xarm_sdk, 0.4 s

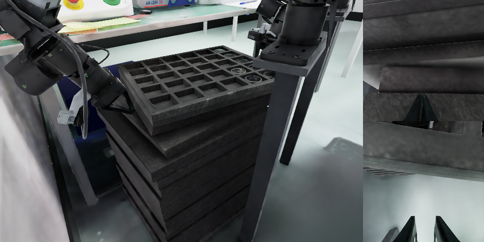R 171 -112 -156, 24 46 -86, 93 -36 7, 18. L 285 408 -130, -24 -49 -84, 91 -42 -2, 0. Camera -77 675 127, 51 -65 -56, -80 -60 -3
right.set_servo_cartesian([171.4, -111.8, -155.5, 175.6, -30.9, 71.2])
right.set_gripper_position(158)
left.set_servo_cartesian([285.4, 408.1, -130.1, -178.6, 32.9, 66.2])
left.set_gripper_position(0)

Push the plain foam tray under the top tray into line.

right.set_servo_cartesian([181.6, -95.3, -157.8, 173.5, -40.5, 74.4])
right.set_gripper_position(19)
left.set_servo_cartesian([281.5, 401.1, -149.4, -179.5, 36.6, 66.1])
